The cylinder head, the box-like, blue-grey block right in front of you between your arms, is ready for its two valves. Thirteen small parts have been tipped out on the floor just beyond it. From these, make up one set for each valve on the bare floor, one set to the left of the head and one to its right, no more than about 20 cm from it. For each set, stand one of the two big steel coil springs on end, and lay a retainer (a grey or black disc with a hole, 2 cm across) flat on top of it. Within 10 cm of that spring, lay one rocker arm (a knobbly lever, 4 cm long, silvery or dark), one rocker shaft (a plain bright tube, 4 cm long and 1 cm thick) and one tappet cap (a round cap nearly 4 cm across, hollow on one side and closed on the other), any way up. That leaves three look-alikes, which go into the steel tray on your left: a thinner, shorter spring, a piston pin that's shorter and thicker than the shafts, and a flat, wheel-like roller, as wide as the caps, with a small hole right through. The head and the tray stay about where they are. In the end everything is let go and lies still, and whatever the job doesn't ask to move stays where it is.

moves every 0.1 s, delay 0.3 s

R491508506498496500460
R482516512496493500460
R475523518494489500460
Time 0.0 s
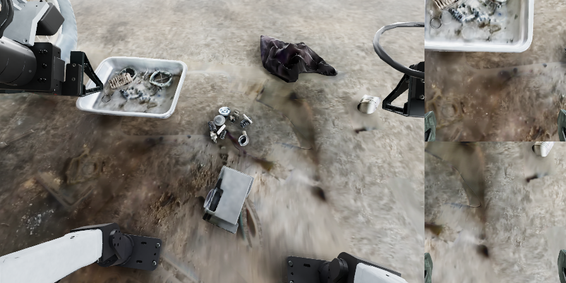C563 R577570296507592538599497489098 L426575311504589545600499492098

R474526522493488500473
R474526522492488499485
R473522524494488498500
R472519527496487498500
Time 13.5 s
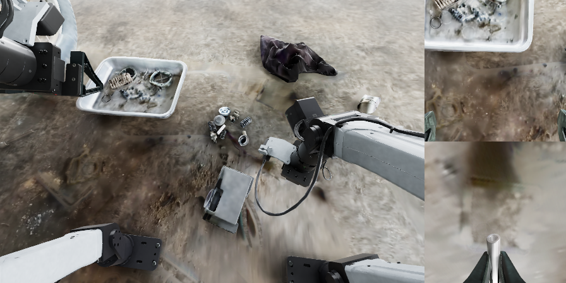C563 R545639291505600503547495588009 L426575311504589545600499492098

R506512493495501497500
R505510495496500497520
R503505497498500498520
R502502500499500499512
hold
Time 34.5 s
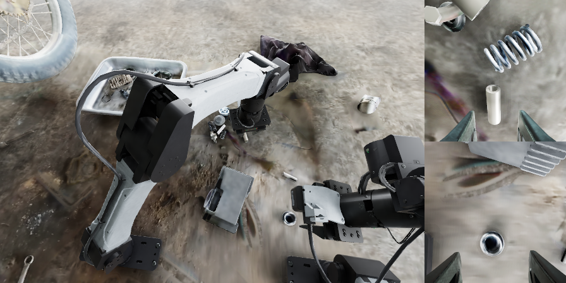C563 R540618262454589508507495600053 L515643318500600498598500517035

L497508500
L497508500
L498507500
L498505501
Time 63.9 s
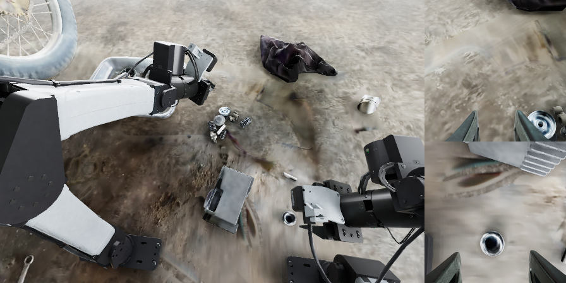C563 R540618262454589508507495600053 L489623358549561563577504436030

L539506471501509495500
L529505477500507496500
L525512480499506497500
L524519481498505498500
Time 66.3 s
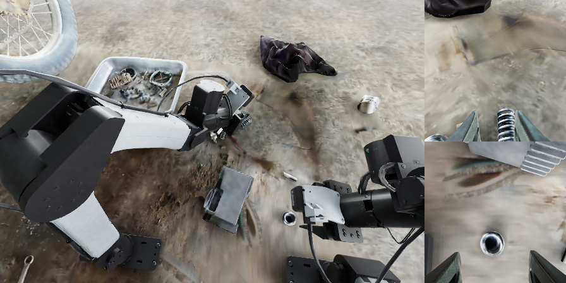C563 R540618262454589508507495600053 L515633340566553553562502421030

L503516494496501501500
L503509496
L501504498
hold
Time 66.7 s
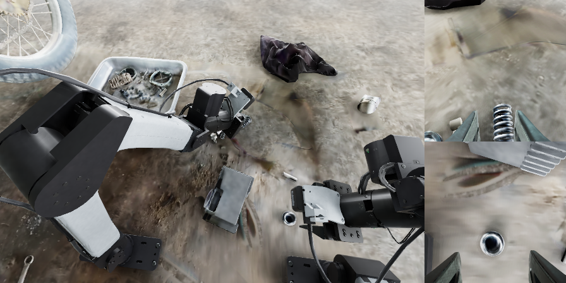C563 R540618262454589508507495600053 L515637339566555551561501421030

hold
hold
L502508500
L502517501501499501500
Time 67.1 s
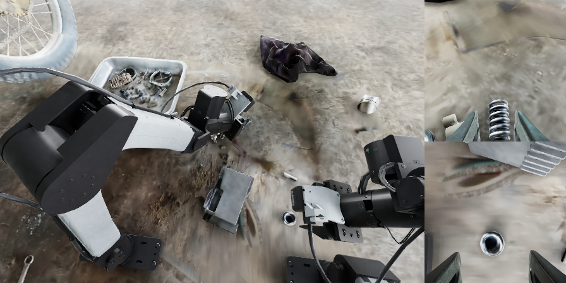C563 R540618262454589508507495600053 L516639338566556551561499421030

L506516505501499500500
L509510510503498499500
L507500512503498499500
L507494513504498498500
L508489516505498498500
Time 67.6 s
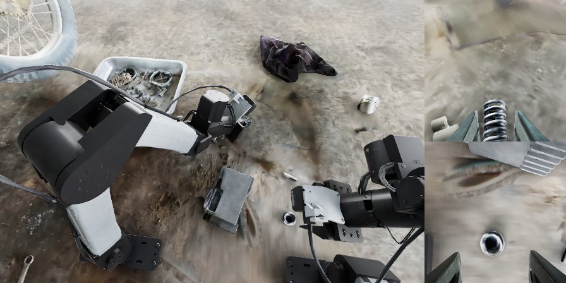C563 R540618262454589508507495600053 L517643338567555550560499420030

L505492512504498499500
L502495508502498500500
L500497506
L499499505501498501500
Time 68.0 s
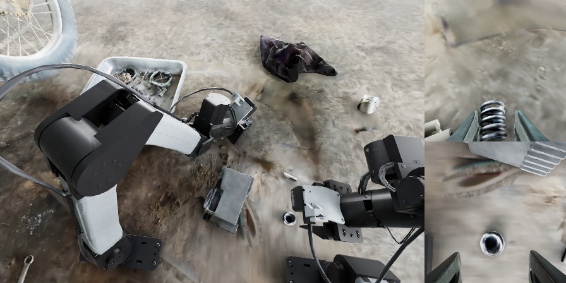C563 R540618262454589508507495600053 L519646339567554550560499420030

L497501503
L497502503
L496504501500498502500
L494506499499498502500
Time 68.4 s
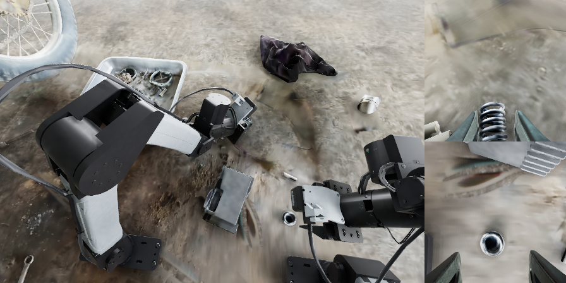C563 R540618262454589508507495600053 L519646339567554550560499420030

L495505500500498502500
L496503501
L497501503
L497501503
L497501503
L497501503
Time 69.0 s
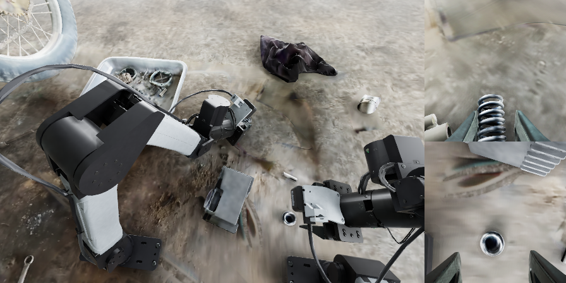C563 R540618262454589508507495600053 L518647338567555550560499420030

L498501503
L498501502
hold
hold
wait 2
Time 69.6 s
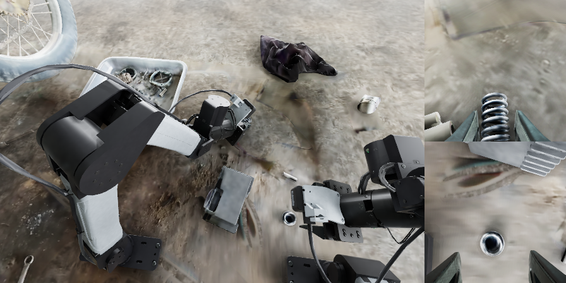C563 R540618262454589508507495600053 L517647339566555551561500421030

L500500500500500500482
L500500500500500500482
L500500500500500500491
L500500500499500500492
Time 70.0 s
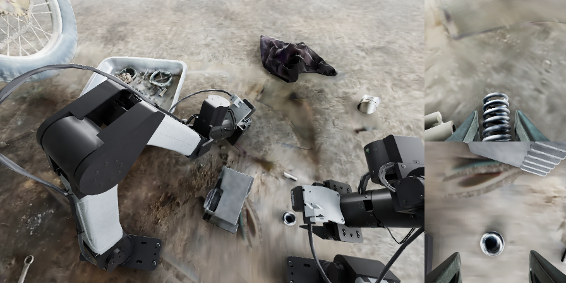C563 R540618262454589508507495600053 L517647339565556551562500421026

L500500500500500500492
L500499500500500500492
L504476505502500498490
L509452510505500495490
L508440510506500495490
L509431511507500494490
L510425512509500493490
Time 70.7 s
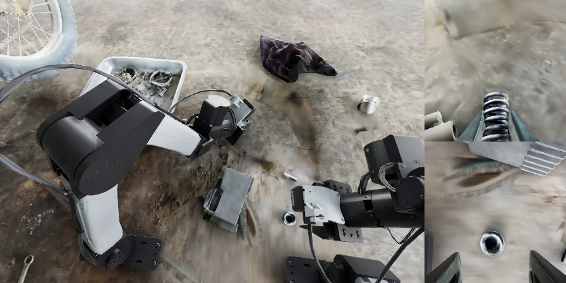C563 R540618262454589508507495600053 L517647338565557551562500421020

L510425512510500492490
L507449508507500494490
L505471505505500496490
L502486503502500498490
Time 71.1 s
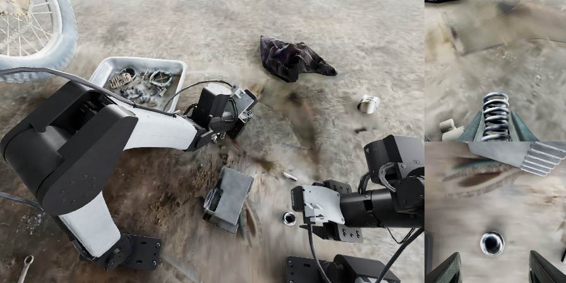C563 R540618262454589508507495600053 L517636339565556551562500421020

L502491502
L501495501501500499490
L500498500
L500499500500500500490
L499502499
L499505498499500501490
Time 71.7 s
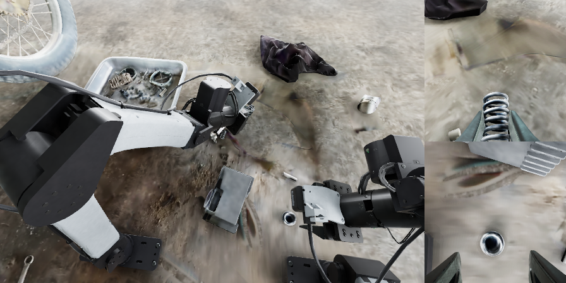C563 R540618262454589508507495600053 L518632340566554552562501421021

L498508497
L498508498498500501490
L499505499
hold
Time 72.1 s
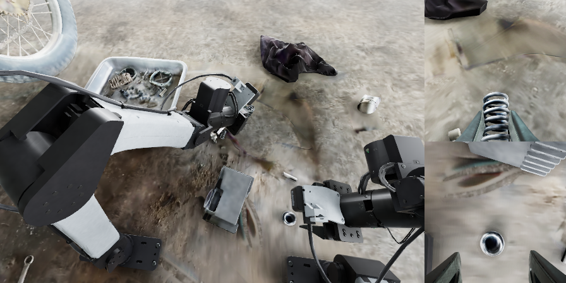C563 R540618262454589508507495600053 L518632339566554552562501421021

hold
hold
L491491492497500504490
L482484485495499508490
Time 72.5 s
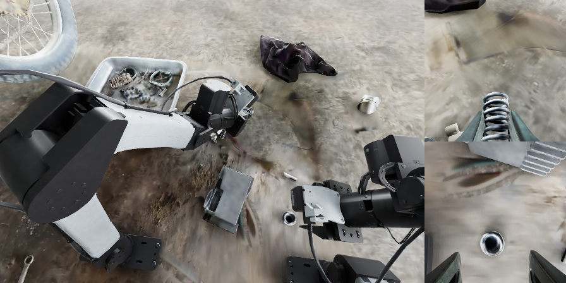C563 R540618262454589508507495600053 L517634339565556551562500421021

L481469486496498509490
L485451494501498507490
L484457494500498509490
L483464494499499510490
L481470491497499511490
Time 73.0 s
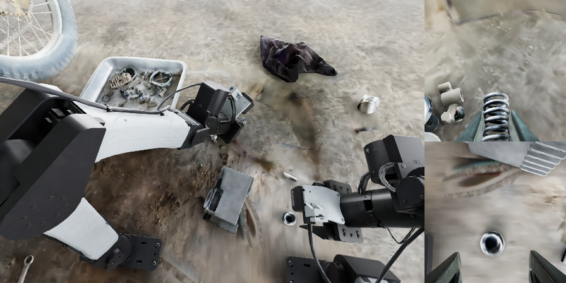C563 R540618262454589508507495600053 L509638330556571542563497422021

L481472490497499512490
L481472491497499512490
L482472491497499511490
L483480490496500511490
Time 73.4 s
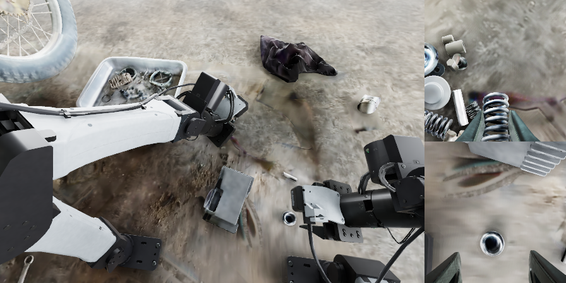C563 R540618262454589508507495600053 L499636322540586532565497424021

L482490489495500511490
L490490496499501507490
L488489495497500509490
L484488490493500512490
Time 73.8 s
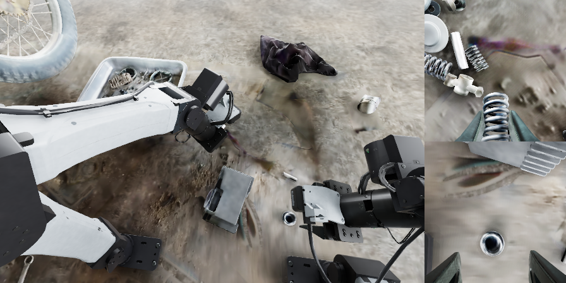C563 R540618262454589508507495600053 L489636313522596518567498426021

L480490487490499515490
L480493487490499515490
L479494488490499515490
L479493488491498514490
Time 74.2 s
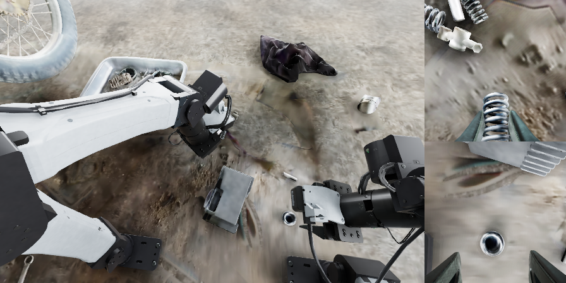C563 R540618262454589508507495600053 L480635305508600506568499427020

L478494487490498514490
L477495487490497514490
L475499485490497513490
L475502484491497513490
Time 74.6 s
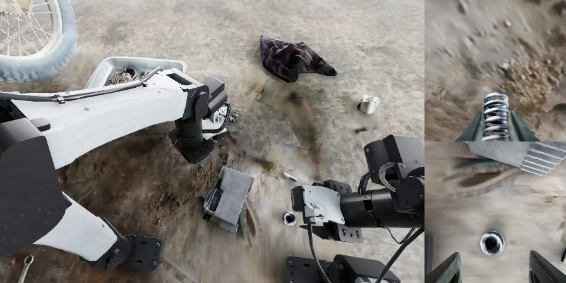C563 R540618262454589508507495600053 L470634297488599488568499427020

L477503484492498511490
L476507483490497513490
L477509485489497513490
L480510488490497512490
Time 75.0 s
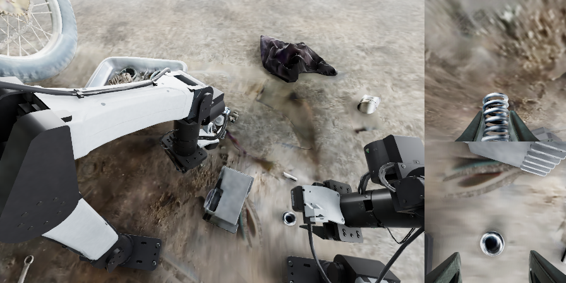C563 R540618262454589508507495600053 L463633289474593475569500427020

L485510494494497509490
L490509498497498506490
L492508500499498504490
L494508501499498503490
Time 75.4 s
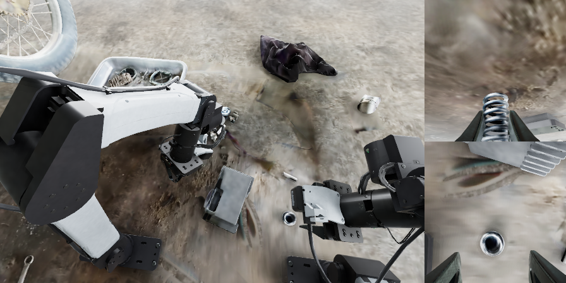C563 R540618262454589508507495600053 L457636284464586464569500428020

L495508501500498502490
L495509501500498502490
L495506501500498502490
L495505501
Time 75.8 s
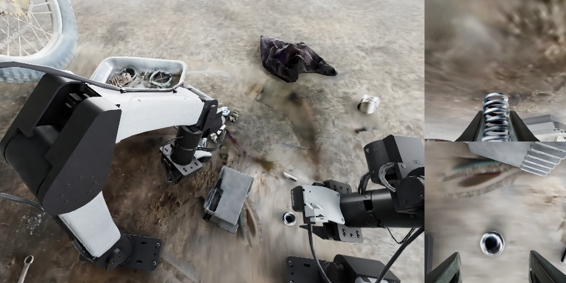C563 R540618262454589508507495600053 L456638283461584462570500428020

L495505501
L495503501
L495502501
L495501501
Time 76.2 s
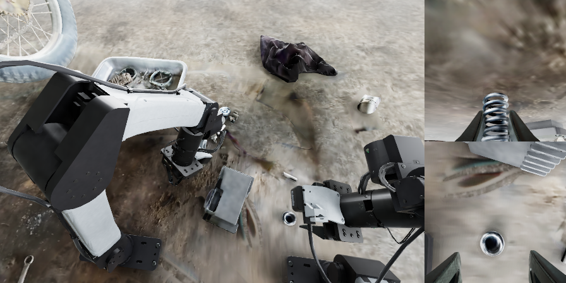C563 R540618262454589508507495600053 L456640283460583462570500428020

L495501501
L495500501
L495500501
L496500501
L496500501
L496500501
L496500501
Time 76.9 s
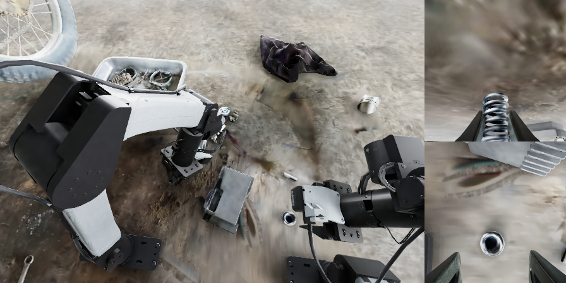C563 R540618262454589508507495600053 L456641283461583461570500429020

L497500501
L497500501
L497500501
L497500501500500501530
L497500500500500501530
L499500500500500500517
L503500499
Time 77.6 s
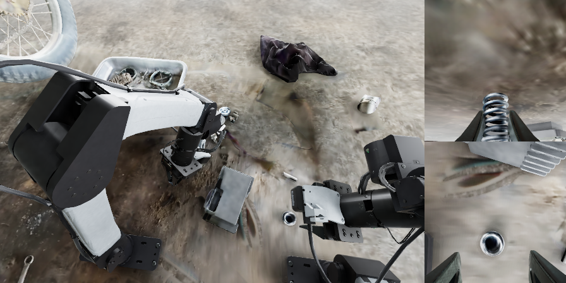C563 R540618262454589508507495600053 L455641283461583461571501430026

L504500499
L504500499
L503500499
L503500499
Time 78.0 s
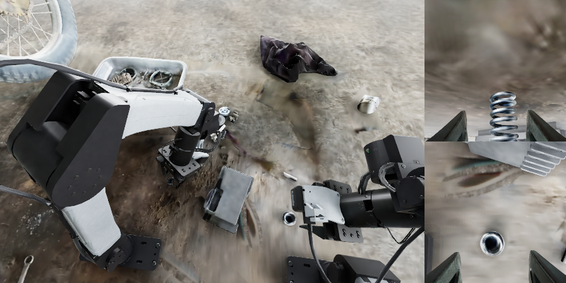C563 R540618262454589508507495600053 L454641284459583461571502430049

L503500499
L503500500
L502500500
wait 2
L505480505503500498500
L508460509506500496500
L512445516509495493513
L516439521512491490513
L521458528511485491506
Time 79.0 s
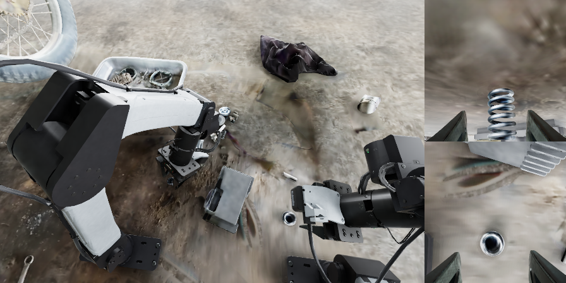C563 R540618262454589508507495600053 L454639283459582460571501430049

L523479534508480493500
L524493537508479494500
L524501537507479495500
L520501530507482495500
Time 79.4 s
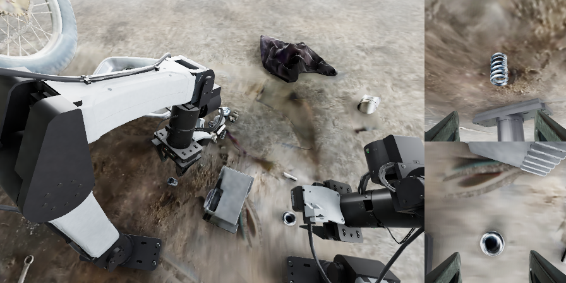C563 R540618262454589508507495600053 L460624290469588464577501436061

L521499533509481495500
L522498536509480495500
L518498529507484496500
L518499530507482497500
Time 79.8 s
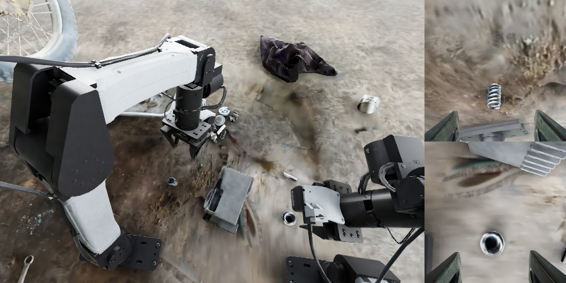C563 R540618262454589508507495600053 L467625299480592466587501451061

L520498534508481497500
L516498529507483497500
L516498530508482497500
L519498534509480497500
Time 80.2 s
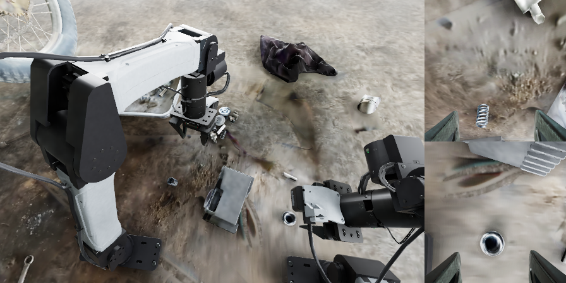C563 R540618262454589508507495600053 L475626308489595471594501465061

L517498531508483498500
L517499531507482499500
L519499535509480499500
L515498529507484499500
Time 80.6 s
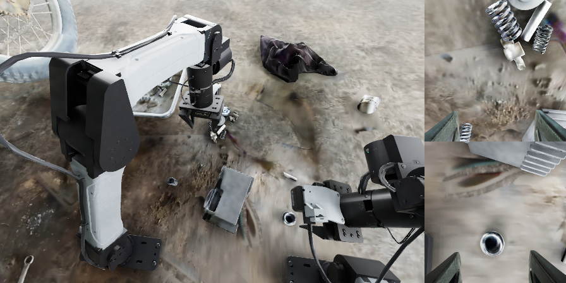C563 R540618262454589508507495600053 L481627317496597478598500481061

L515498528507482501500
L518497531508480502500
L521500535510478502500
L520503537510476503500
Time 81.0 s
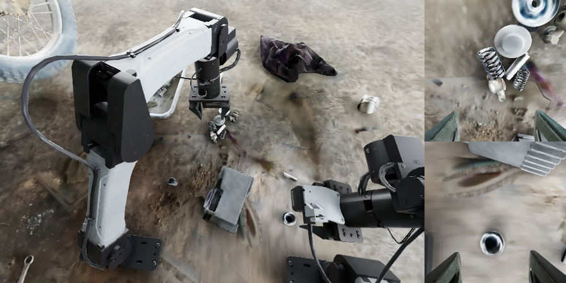C563 R540618262454589508507495600053 L488628326501599485600499497061

L517507530509480503500
L514511524508483503500
L508516514505488504500
L503519509503491505500
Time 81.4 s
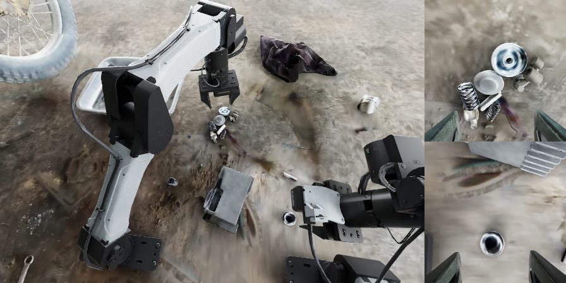C563 R540618262454589508507495600053 L496629338504600494598497518061

L501505505504495503500
L502490506507497500500
L501484503506498500500
L500476501506499500500
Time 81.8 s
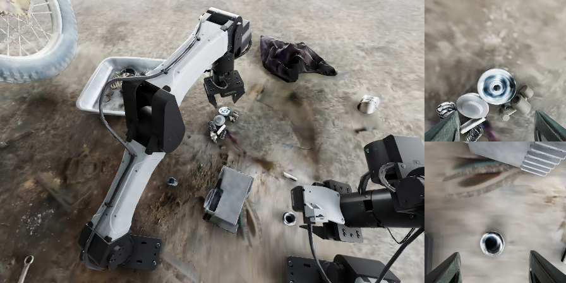C563 R540618262454589508507495600053 L499635342502600497596498529061

L501477502506499500500
L500482502506500501500
L500486501505500501500
L500488500504500502500
